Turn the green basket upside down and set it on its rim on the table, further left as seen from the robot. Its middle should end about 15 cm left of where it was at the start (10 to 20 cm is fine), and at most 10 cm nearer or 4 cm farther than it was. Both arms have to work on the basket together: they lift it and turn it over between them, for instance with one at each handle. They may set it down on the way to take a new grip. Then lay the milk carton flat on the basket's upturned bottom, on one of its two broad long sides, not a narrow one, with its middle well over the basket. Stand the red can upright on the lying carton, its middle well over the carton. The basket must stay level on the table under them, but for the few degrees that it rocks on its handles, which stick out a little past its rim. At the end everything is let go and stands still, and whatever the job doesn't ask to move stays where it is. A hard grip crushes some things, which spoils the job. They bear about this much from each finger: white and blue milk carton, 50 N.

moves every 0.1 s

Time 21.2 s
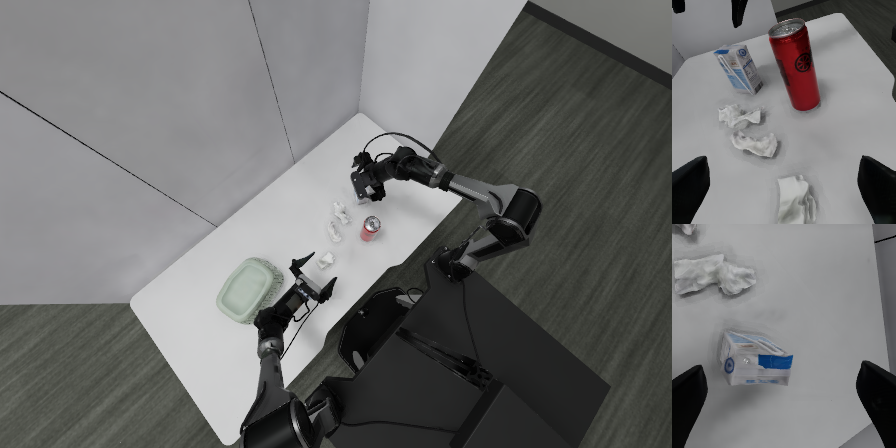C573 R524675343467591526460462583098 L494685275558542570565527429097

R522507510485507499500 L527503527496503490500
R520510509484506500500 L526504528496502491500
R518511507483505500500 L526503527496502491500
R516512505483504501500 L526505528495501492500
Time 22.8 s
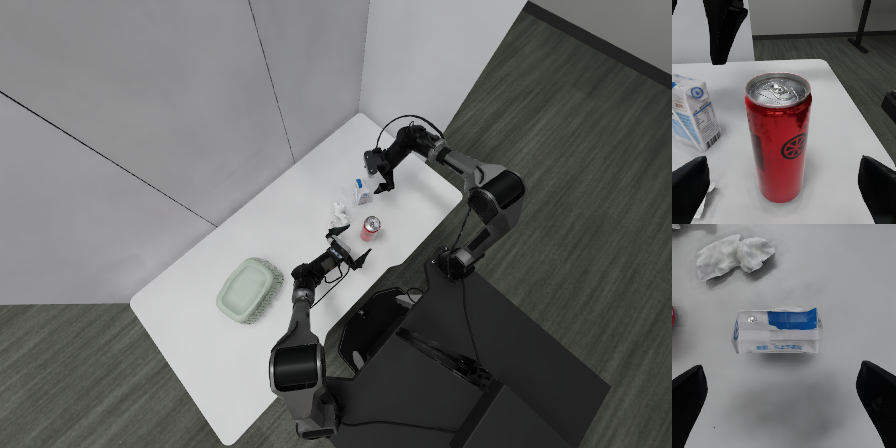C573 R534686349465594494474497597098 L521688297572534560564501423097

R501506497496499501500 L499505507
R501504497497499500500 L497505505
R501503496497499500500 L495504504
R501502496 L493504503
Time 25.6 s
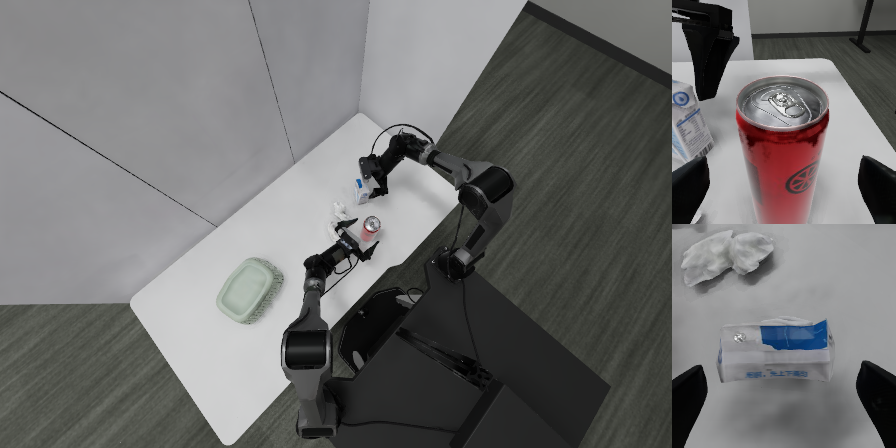C573 R530696349465593492476500597098 L530693305572535560564501423097

R487530493 L518510518
R492518495 L509506511
R496510496 L502503506
R499504496499500500492 L498501503501500501492
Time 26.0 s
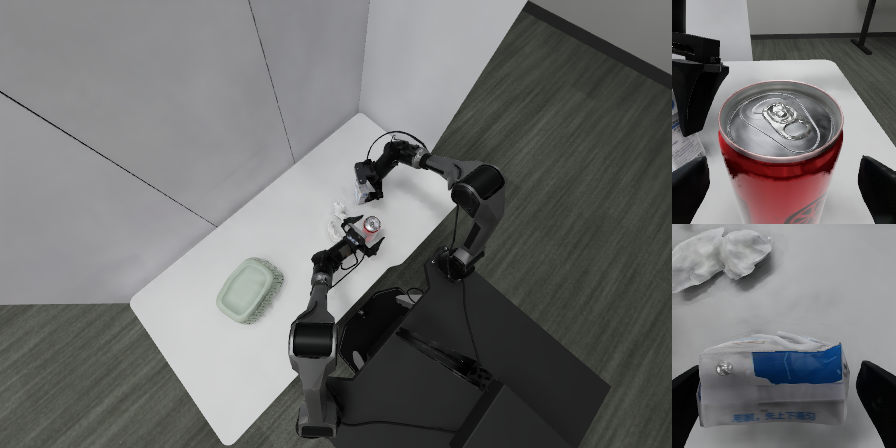C573 R528702348465593492476499597096 L534695308572534561565500424096

R500503495498500500492 L497500502501500501492
R500503495498500500485 L497500501501500501485
R500503495498499500485 L498501500500500501485
R500503495498499500485 L497501500500500501485
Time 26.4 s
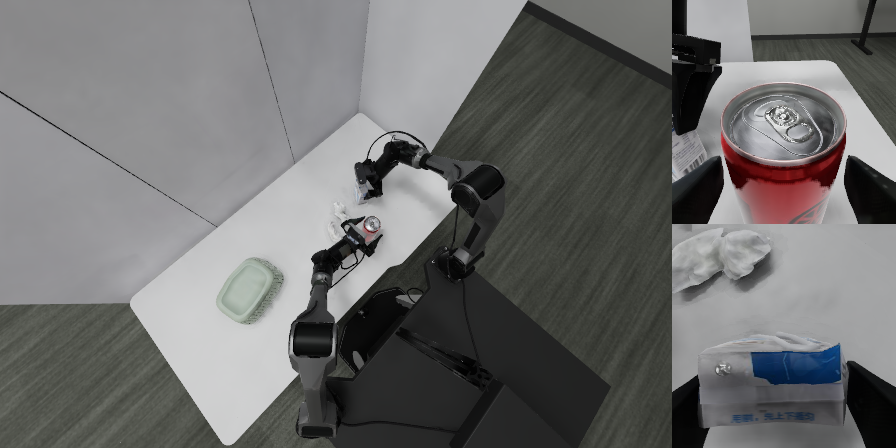C573 R527702348464593492476499597076 L534695309572534561565500424076

R500503495498500500485 L497501500500500501485
R500503495498500500485 L497501500501500501485
R500503496499500500485 L497501500501500501485
R500503497499500500485 L498501500501500501485
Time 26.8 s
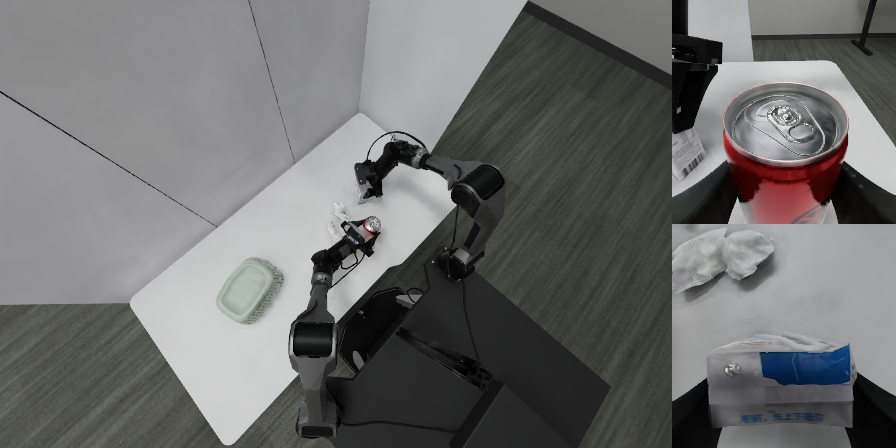C573 R528702348465593491475500597064 L534695309572534561565500424057

R500503497499500500485 L498501500500500501485
R500503497499500500492 L498501500500500501492
R500503497499500500492 L497501500501500501492
R500503497499500500492 L498496500501500501492
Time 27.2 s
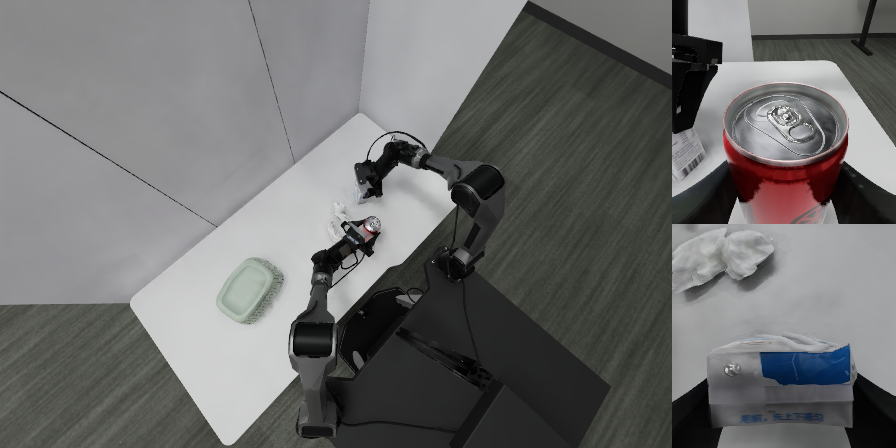C573 R528702348465593491475500597064 L534695309572534561565500424057

R500503497 L498491500
R500502497 L495476499
R500502497 L493462498502499501490
R500502497 L494463498
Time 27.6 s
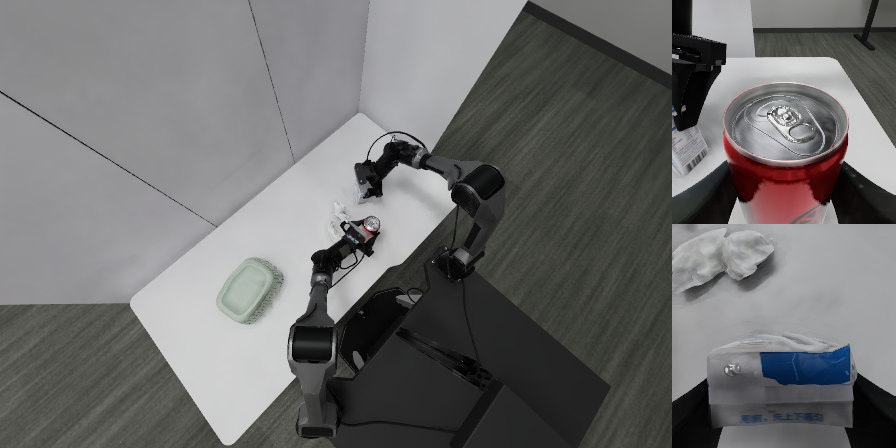C573 R528702348465593491475500597064 L533692308570537561566499425057

R500502497 L487457496505498499490
R500502498 L479455493505497498490
R500502498 L473452490505496498490
R500491498 L462449487505493499490
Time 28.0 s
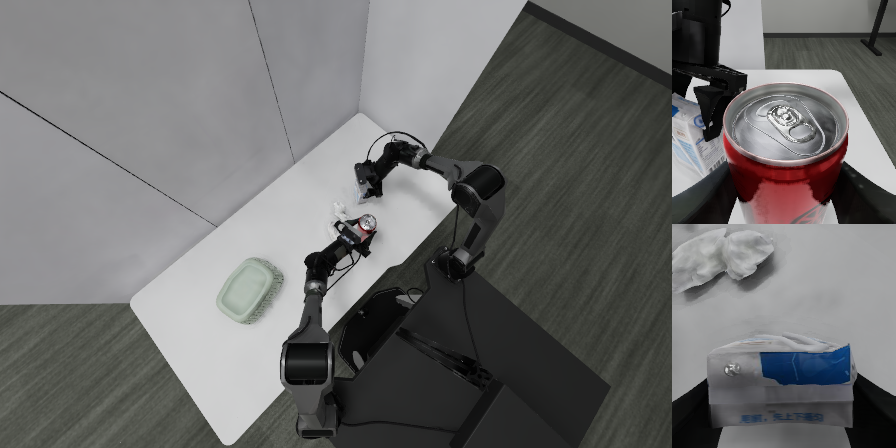C573 R528702348465593492476500597064 L526682306568536564569500428057

R500479497 L453448483504490499490
R497473495502496500490 L453455482503490499490
R493467495506492501490 L455462483503490499490
R490463496509490501490 L459469483503490500490
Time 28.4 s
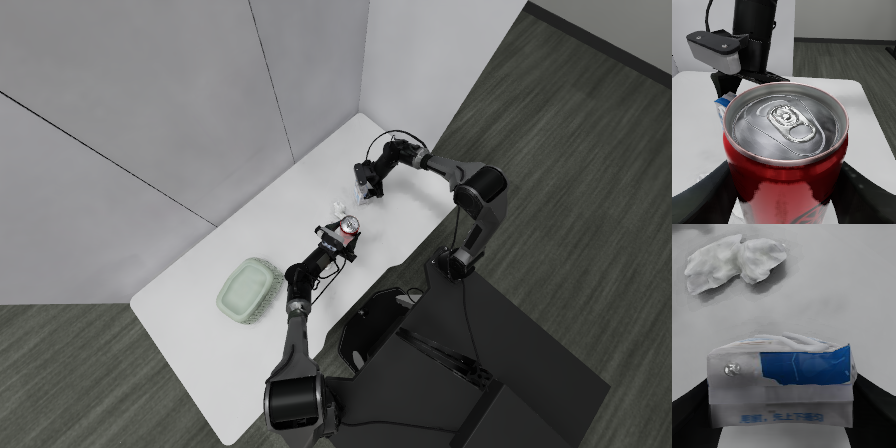C573 R527699346466594490472500596064 L513672301560535571576500435057

R488464497511489502490 L459472483502490500490
R487467496512488501490 L459474483502489500490
R487468495512487501490 L458474483502489500490
R486469494513486501490 L458476483502488501490
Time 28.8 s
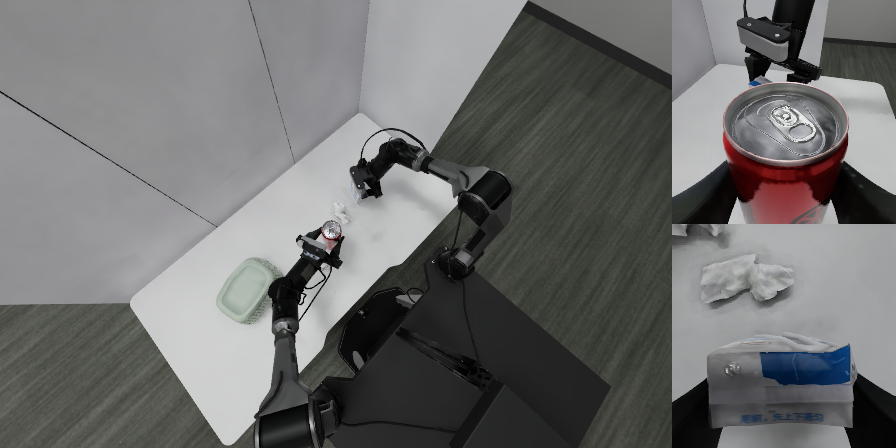C573 R523692343468595496459490591064 L498667295549536579585499447057

R485469494513486502490 L458477482502488501490
R484470494513486502490 L458478482503488501490
R483471493512486502490 L458479481503487501490
R482471492513486502490 L458480481502487501490
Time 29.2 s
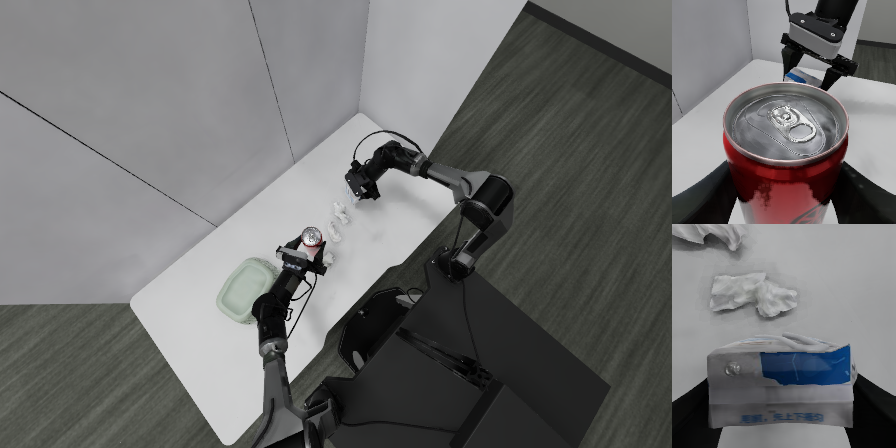C573 R518687339468595500445482582064 L484663290537537585592499460057

R482471492513486502490 L458481481502487501490
R481471491513486503490 L458482481502486501490
R481471492513486503490 L458482480502486502490
R480471492513486503490 L458483480502486502490
